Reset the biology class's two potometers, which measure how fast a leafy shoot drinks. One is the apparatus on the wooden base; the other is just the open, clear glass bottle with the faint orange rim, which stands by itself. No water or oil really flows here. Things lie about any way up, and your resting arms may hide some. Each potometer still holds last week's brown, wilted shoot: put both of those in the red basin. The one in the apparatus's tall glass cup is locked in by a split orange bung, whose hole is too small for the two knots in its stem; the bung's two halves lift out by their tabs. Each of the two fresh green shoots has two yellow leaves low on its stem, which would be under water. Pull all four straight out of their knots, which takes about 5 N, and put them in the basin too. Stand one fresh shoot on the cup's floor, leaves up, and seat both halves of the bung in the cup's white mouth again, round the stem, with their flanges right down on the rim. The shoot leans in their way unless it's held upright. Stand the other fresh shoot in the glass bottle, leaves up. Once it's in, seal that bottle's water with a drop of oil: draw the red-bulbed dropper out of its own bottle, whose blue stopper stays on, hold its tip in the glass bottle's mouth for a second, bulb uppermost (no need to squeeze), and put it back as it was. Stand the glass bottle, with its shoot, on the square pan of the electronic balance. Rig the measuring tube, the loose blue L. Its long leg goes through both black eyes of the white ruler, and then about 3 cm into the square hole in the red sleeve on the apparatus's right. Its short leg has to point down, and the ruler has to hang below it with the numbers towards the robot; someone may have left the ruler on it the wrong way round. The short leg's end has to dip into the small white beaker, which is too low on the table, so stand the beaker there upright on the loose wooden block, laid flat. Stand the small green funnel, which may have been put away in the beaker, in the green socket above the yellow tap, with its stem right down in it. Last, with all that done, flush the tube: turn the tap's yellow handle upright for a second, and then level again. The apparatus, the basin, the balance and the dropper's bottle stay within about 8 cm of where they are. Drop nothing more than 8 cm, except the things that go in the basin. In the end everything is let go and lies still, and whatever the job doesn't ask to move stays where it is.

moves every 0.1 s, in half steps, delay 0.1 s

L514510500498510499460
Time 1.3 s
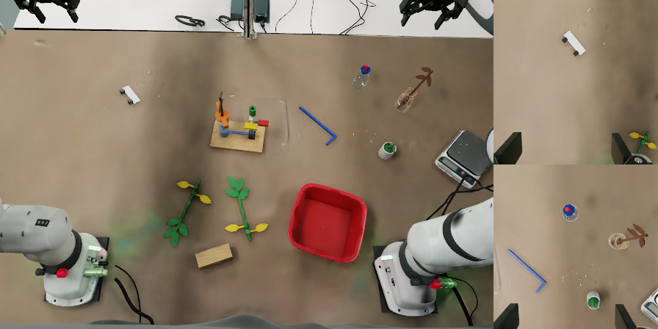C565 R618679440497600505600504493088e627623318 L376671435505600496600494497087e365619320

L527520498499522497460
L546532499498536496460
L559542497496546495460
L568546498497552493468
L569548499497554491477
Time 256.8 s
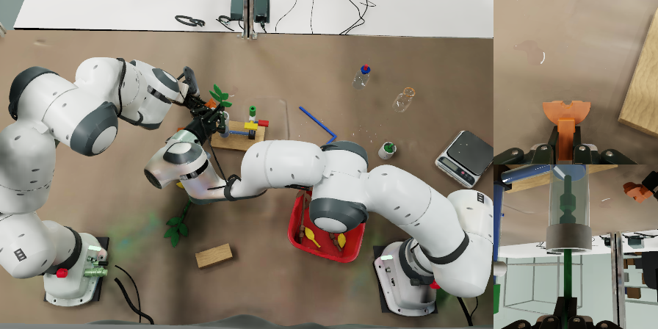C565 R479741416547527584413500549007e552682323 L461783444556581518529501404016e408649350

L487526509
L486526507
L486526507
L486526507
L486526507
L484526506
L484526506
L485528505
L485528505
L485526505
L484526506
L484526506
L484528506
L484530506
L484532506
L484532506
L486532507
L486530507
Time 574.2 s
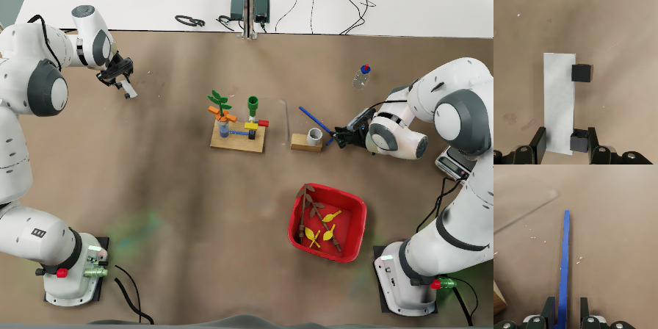C565 R581785419448566554573501569026e615635342 L377778467500600501421501439044e376648365

R486504503
R490502505
R491500503
R489500502
R487502501
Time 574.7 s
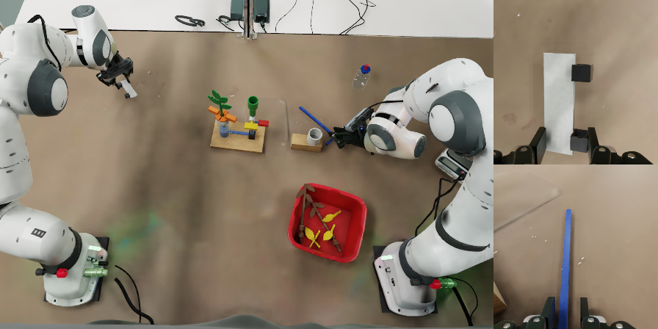C565 R580786420448567554572500569026e613635342 L377778467500600501421501439044e376648365

R487502501
R487502501
R487502501
R487500501
R487500501
R493500500
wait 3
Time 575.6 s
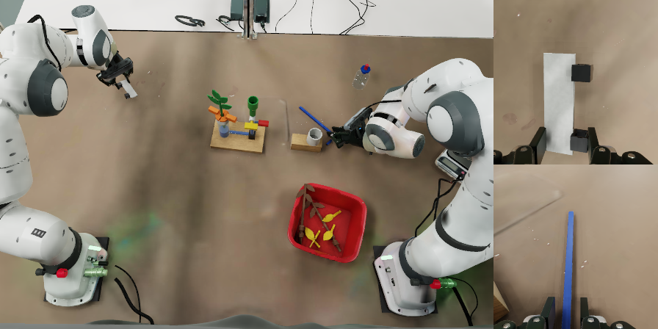C565 R579786420448566554572500570026e612635342 L377778467500600501421501439044e376648365

hold
hold
R498502499498500499474
R498502499498500499474
R501502498499500497477
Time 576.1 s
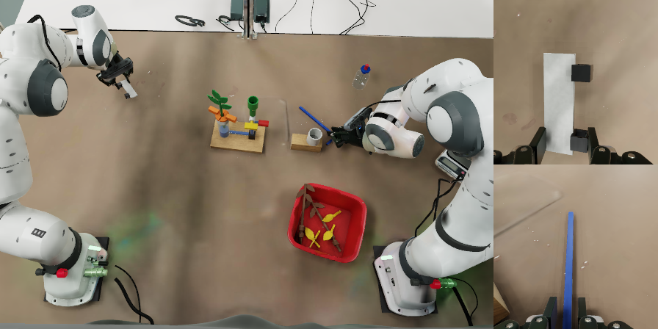C565 R579786420448566553572501569023e612635342 L377778467500600501421501439044e376648365

R503502499499500497487
R503502499499500497493
R503502499499500497493
R503502499499500497493
R503502499
R504502498
R504502498
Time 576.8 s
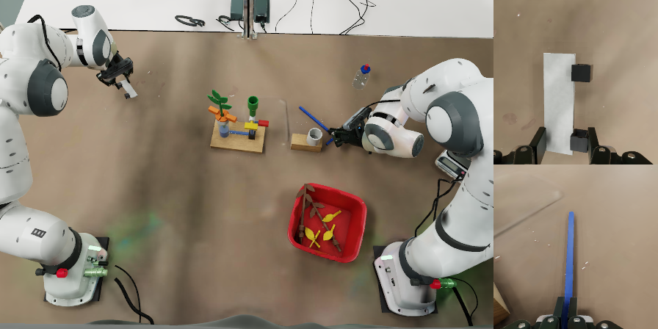C565 R578786420448567553572501569007e612635342 L377778467500600501421501439044e376648365

R504502498
R504502498
R504502498
R504502498
R504502498
R504502498
R504502498
R504502498
R502502497
R502502497
R502502497
R502502497
R502502497
R502502497
R502486497 L508476495506494499490
R502468497 L514454493514488497490
R499438497498498503493 L526424488520484494490
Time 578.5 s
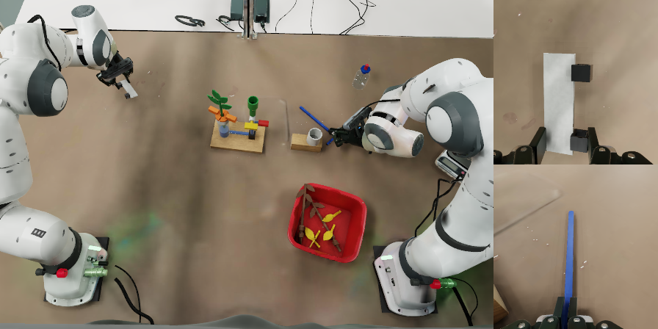C565 R579786420449568553572500569007e612635341 L377777468501600502422502438044e376647364

R491408496496496507493 L537404476525480495490
R477392495485492519493e531450422 L548392462526478493490
R467386493476488530493 L556388450529478492490
R463392488468486534493 L562392440527478491490
R461402482465484537493 L565396435525480490490
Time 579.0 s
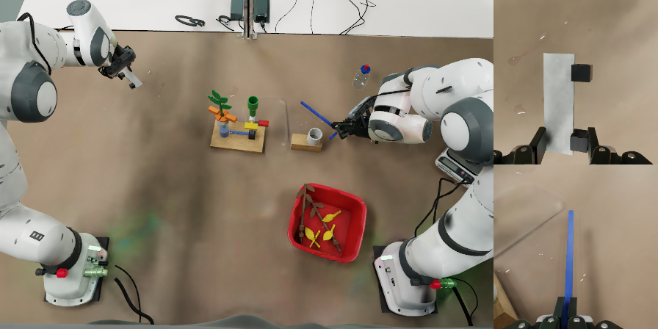C565 R579776421446570547571507570007e615631335 L384764469502599516429513430044e377639355

R459410476462484540493 L568404432523482491490
R461414475460484541493 L572408432522484492490
R463416476455484540493 L575414432520484491490
R464416479455484537493 L579416432520486491490
R464416482453484536493 L579420432518486490490
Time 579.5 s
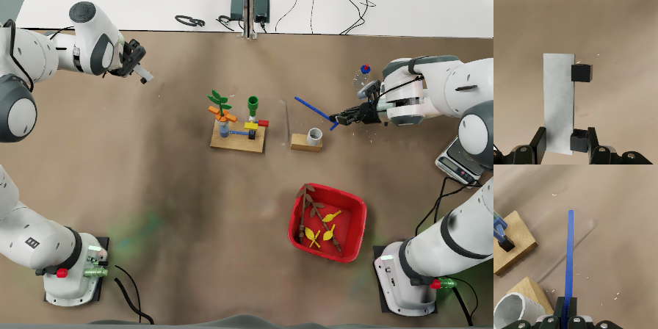C565 R574761420428565524559539570007e620627330 L399745460504595531439527425044e377627338

R463418481452482534493 L578420434518486490490
R465420480451482532493 L580422435518486490490
R467426481450482530493 L582422436518488487490
R469430482447482528493 L583422437518488487490
R471434482445480526493 L582424439519488486490
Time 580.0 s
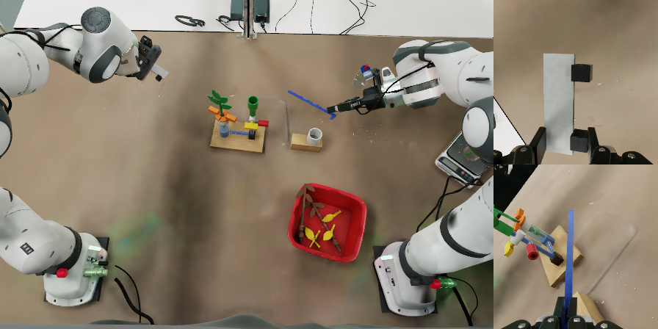C565 R568747418415553503544567560007e623628331 L415731452504591542448537423044e374622326

R473434483445478526493 L585426438519488486490
R476434482444478524493 L586428436516490486490
R479434481444478521493 L587428435516490486490
R479432481444478521493 L584430435515490488490
R480430480442478520493 L583430434515488488490
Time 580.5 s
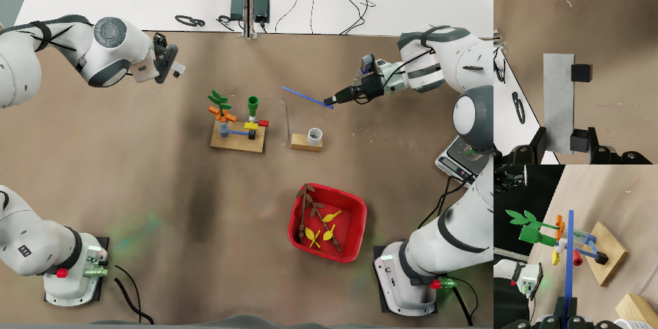C565 R563735417409536482527587540007e623632339 L432718444507585553456550425044e370619317

R482430479442478520493 L582432436514488490490
R482430479441478517493 L581432438514488490490
R481428481441478517493 L581432440515488488490
R480424483441478517493 L583430444516486489490
R481420485441478517493 L586430448516486489490
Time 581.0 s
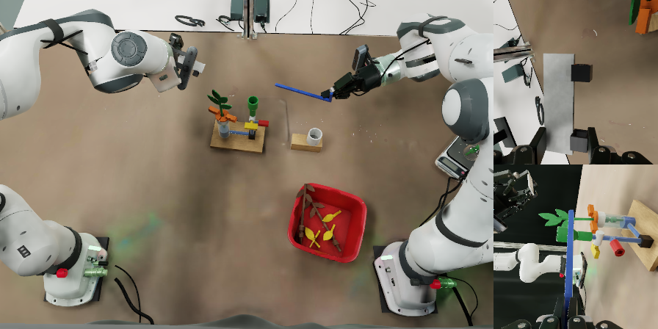C565 R558724416408518466515598513007e622637347 L449706434509578561466560428044e369618311

R483422486443480515493 L584436451516488489490
R486424489445480515493 L580440454515488488490
R491434487454484513493 L562452463513490491490
R491434487455484511493 L560456465513490491490
R493430486452484512493 L566456464514490490490
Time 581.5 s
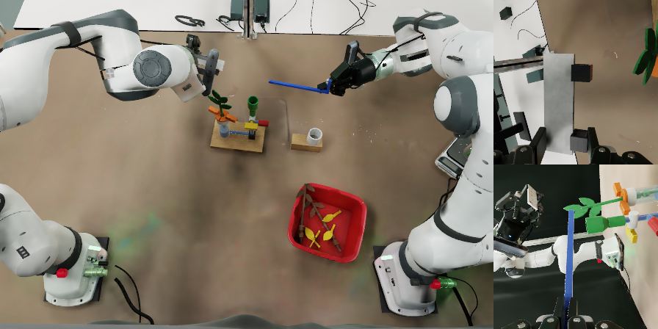C565 R554714415410500457507599486007e622642352 L464696425510571569476569432044e370618308

R494436487457484511493 L558464469513492491490
R494432487456482510493 L568468465515490488490
R494428487451482509493 L575474465519488486490
R499436487457484508493 L566482471516490486490
R497432486454482509493 L564504475517488485490
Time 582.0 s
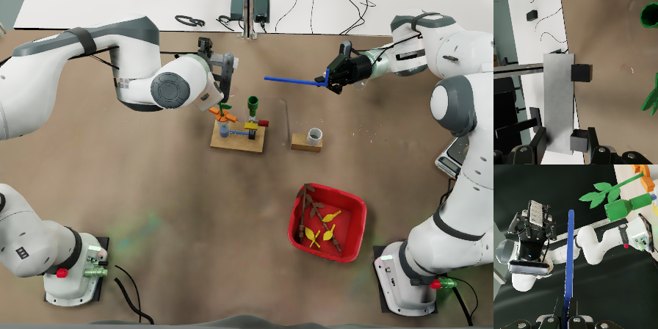C565 R551707415412488455505594466007e622644354 L474689420511564576484577438044e371618306

R496426483451482509493 L556522479519488481490
R495424485450482511493 L550536485522488481490
R498428484453482510493 L547542485520488480490
R504444483464484508493 L534534488514492485490
R511458483475486505493 L527532496509494489490
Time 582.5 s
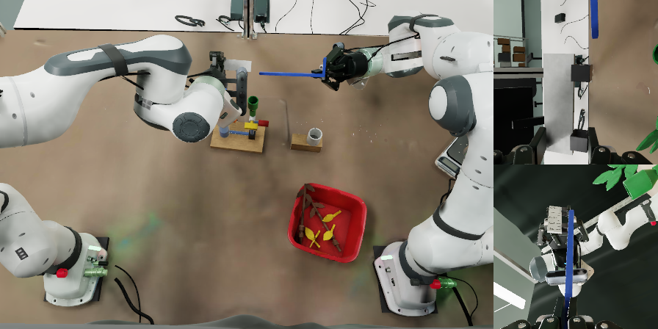C565 R547697415414473456504582443007e621645355 L484692416511550586499586450044e377619309

R516468482482488505493 L521526501508494491490
R516470482487490506493 L517520504507496493490
R516472482488490507493 L517518506505498496490
R516472482488490507493 L516516508
R515472481488490507493 L515512510
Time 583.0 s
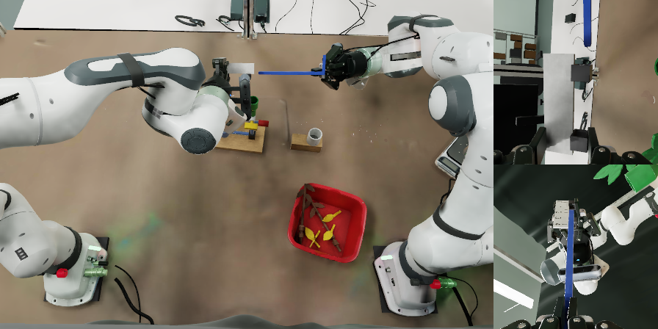C565 R546696415415471456505579439007e621645355 L486696417511545589505589454044e380619311

R515472481490490505493 L515512514
R515472481490490505493 L514512516
R515472481490490505493 L511512516
R515472481490490505493 L510512511
R515472481490490505493 L510510506
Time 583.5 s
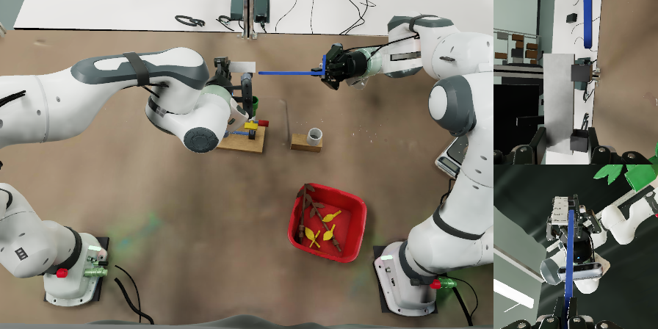C565 R547696415415471456505579439007e622645356 L486697419511544589506589455044e382620313

R511478486492494505493 L509508504
R508486491495496504493 L509506501
R504492493 L509506501
R502494494 L509506501
R500496496 L509506501
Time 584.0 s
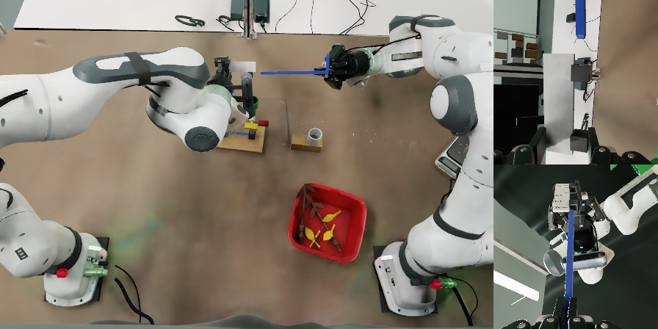C565 R548693413417467454505577436007e622645356 L487697420511544589506589455044e382620314

R500498496 L509506501
R502498497 L507506500
R502498497 L507506500
R502498497 L506506499
R502498497 L506504499
R500498496 L506502499
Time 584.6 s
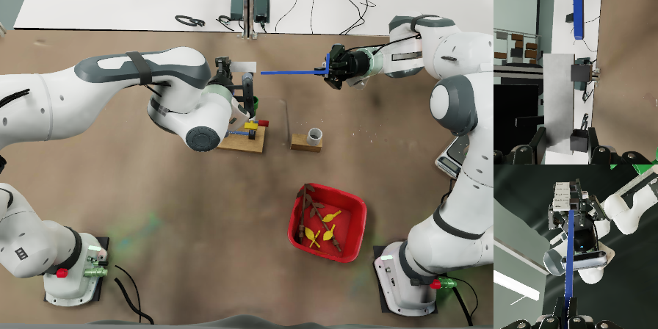C565 R548693413418467454505577436007e622645356 L487698420511545589506589455044e382620314

R500498496 L506502499
L504502498
L504502498
L504502498
L504502498
L504502498
L504502498
L504502498
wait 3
R500502500499500502493
R498506499500498504493
R499512497500498507493
R497516498499496509493
R497522501500496512493
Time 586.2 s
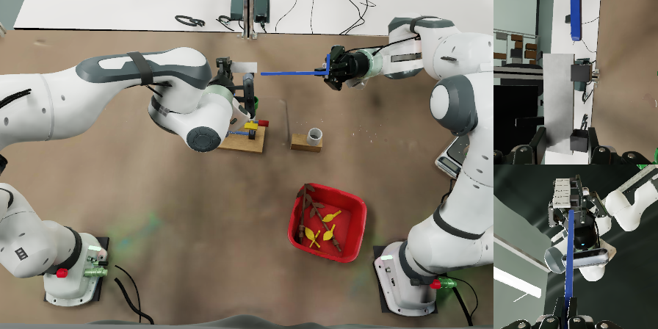C565 R548693412419465453504576435007e622645356 L488698420511545589505589455044e383620314

R496526502501496513493
R492524505502498511493
R487520509505498508493
R488514511506498506493
R485510512507498504493
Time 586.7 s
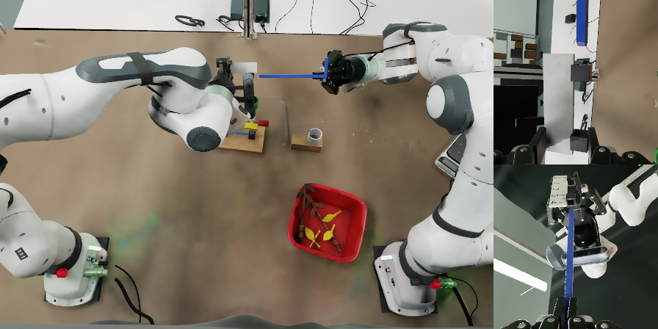C565 R547695411421460454502574433007e622648358 L488698420511545589505589455044e383620314

R484508514507498504493
R484510514507500504493
R487512513506500502493
R490516512506500502493
R492516512506500502493
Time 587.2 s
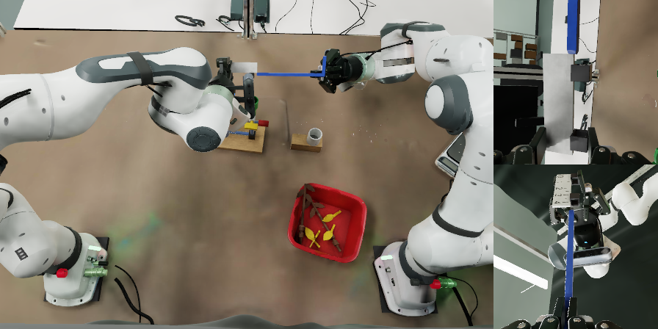C565 R545694412421459453501575433007e621648358 L488698420511545589505589454044e383620314

R492516512506500502493
R492516512506498502493
R492516512507498500493
R494516510507498500493
R492516509
R492518509
R493518507
R493518507
R493518507
R493518507
R493518507
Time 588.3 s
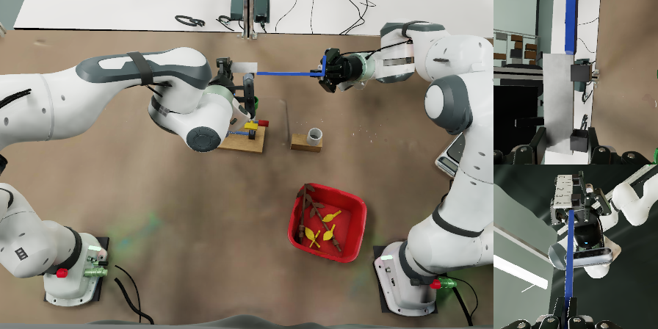C565 R545694412421459453501575434007e621648358 L488698420511545589505589454044e383620314

R493516507
R493514503
R497510501
R498508499
R501506498
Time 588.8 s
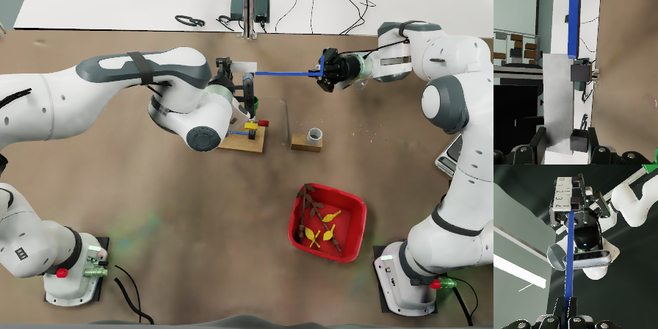C565 R544695413422460452501576435007e621650360 L487698420511545589505589454044e383620314

R501506498
R501506498
R501506498
R503506499
R503506499
R503506499
R503506499
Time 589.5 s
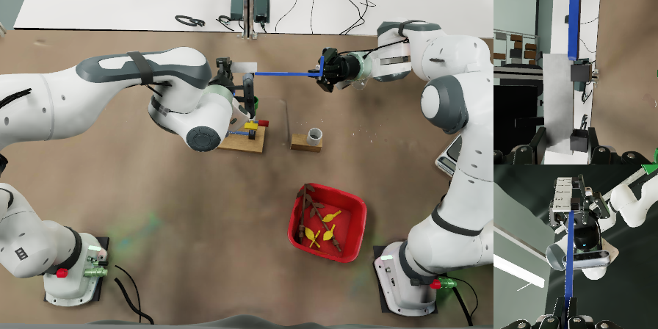C565 R544695413422460452501577436007e621650360 L488698420511545589505589454044e383620314

R503506499
R503504499
R500504500
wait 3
R501502498498502499493
R502502497497502498493
R502500497
hold
hold
R499496494 L497502501
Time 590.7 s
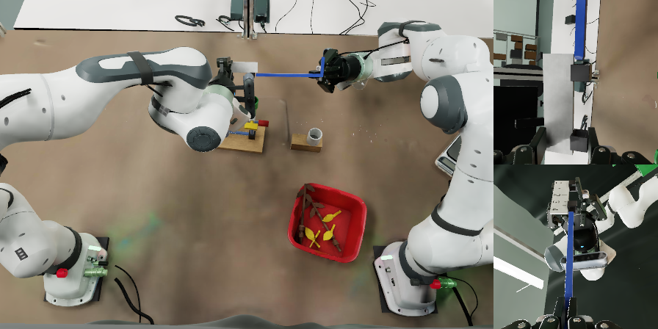C565 R545696413422461452501576436007e621651360 L488698420512545589506589454044e383620314

R497494493 L494502501
R497494493 L494502501
R499494494 L494502501
R498492496 L494502501
R499492497 L494502501
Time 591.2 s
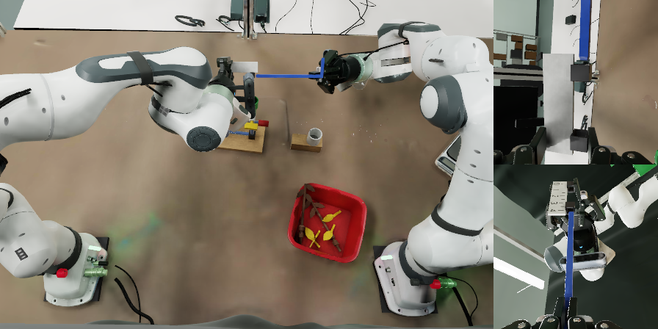C565 R545697413422461452502576435007e620651360 L488698420512545589506589454044e383620314

R498490499 L494502501
R498492499 L494502501
R498492499 L494502501
R498494499 L494502501
R497494501 L496502500
R497494501 L496502500
R497492501 L496502500
R497492501
R497492501
R497494501
R497494501
R499494502
R499494502
R499496502
R499496502
R499496502
R499496502
R499496502
R499496502
R499496502
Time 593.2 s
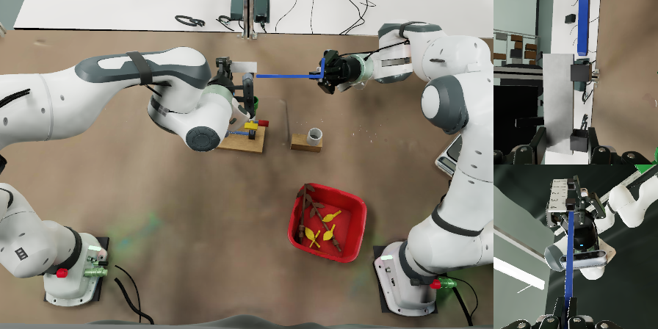C565 R545696412421461452502576435007e621650360 L487698420511545589505589454044e383620314

R499496502
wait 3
R502500504
R500500504
R497498505
R497498505
R497498505
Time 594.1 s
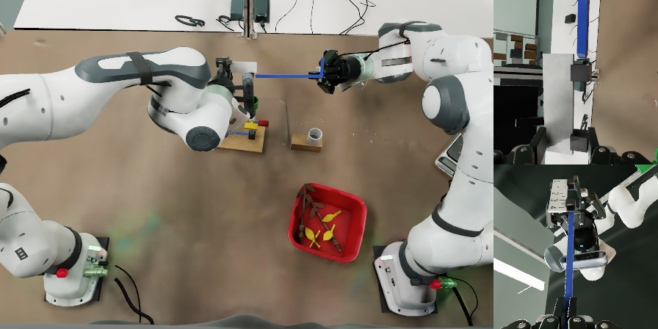C565 R545696412421461452502576435007e621649359 L487698420511545589505589454044e383620314

R500498504
R500498504
R500498504
R501500503
hold
hold
hold
hold
hold
hold
hold
hold
hold
hold
hold
hold
hold
hold
R501500503
R501500503500502500493
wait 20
R496498500
R493498500
R488498500498500499493
R484500499
R479500499
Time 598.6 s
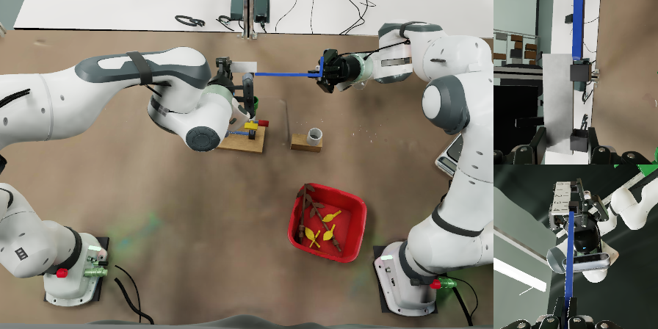C565 R544696413421460454501575434007e621649359 L487698420511545589505589454044e383620314

R477500499
R477500499
R476500501
R477500499 L504500498
R478500498 L505500496
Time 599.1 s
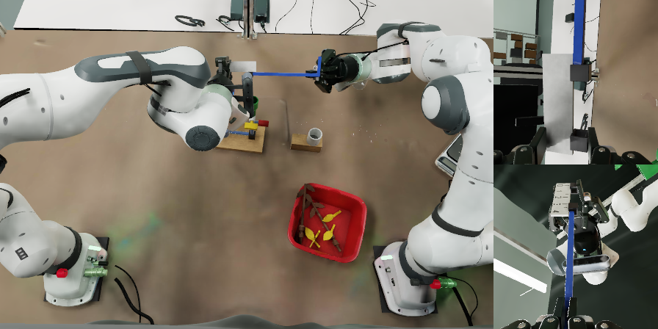C565 R543696413420460454500575434007e620649359 L487698420511545589505589454044e383620314

R478500498 L505500496
R478500498 L505500496
R478500498 L505500496
R479498499 L505500496
R481498497 L505500496
R491498499 L504500498
R506498502
R512498503 L497500505
